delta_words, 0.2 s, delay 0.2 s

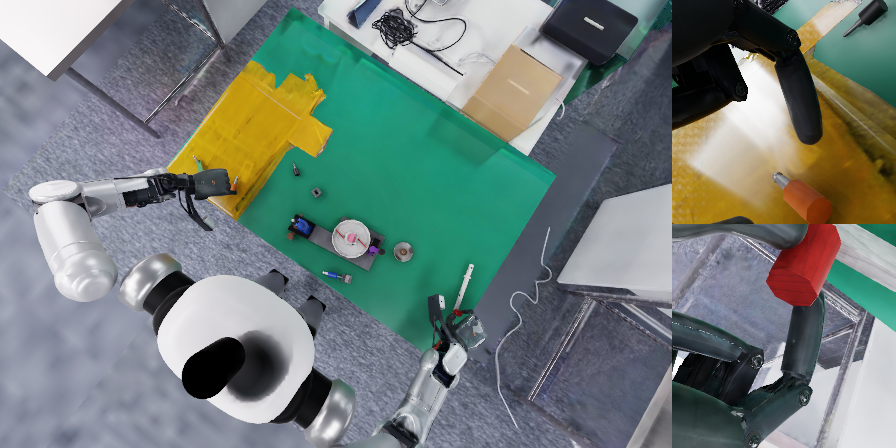R 404 1058 -155, 19 96 18, 89 -25 37, 19, tips 70 131 57, 54 126 141, 33 96 74, 11 104 76, -12 113 68. L -368 1059 248, 13 98 16, -98 11 14, 42, tips 51 -123 97, 3 -141 151, -10 -96 73, -31 -98 75, -50 -97 68. Camera 1117, 1 99 13, 100 -1 0

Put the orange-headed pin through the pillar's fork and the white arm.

R up 27 near 1 tipaway 0 close 10t500500500 L right 0 tipaway 0 close 1t500500500i500500500m500500500
